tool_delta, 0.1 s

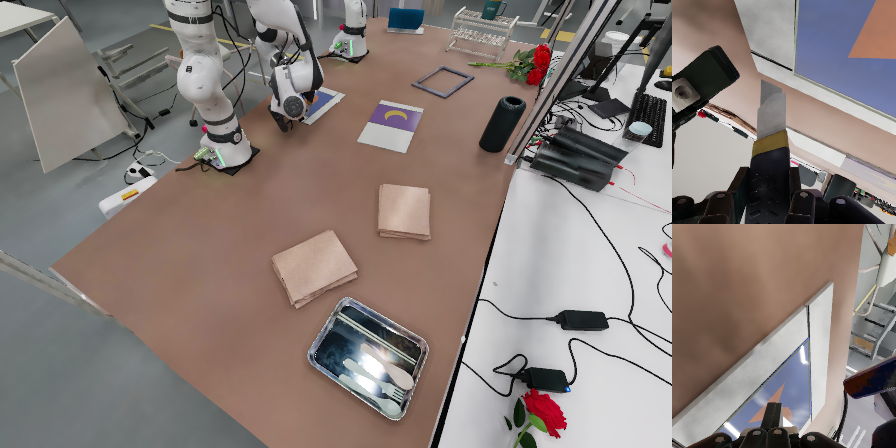R -199 714 1184, -14 52 85, -51 -77 38, 0. L -128 669 1206, 64 38 -67, 50 46 73, 33. Camera 767, -1 80 59, 100 1 0

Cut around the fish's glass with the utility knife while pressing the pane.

R500500500 L509495513499498503467
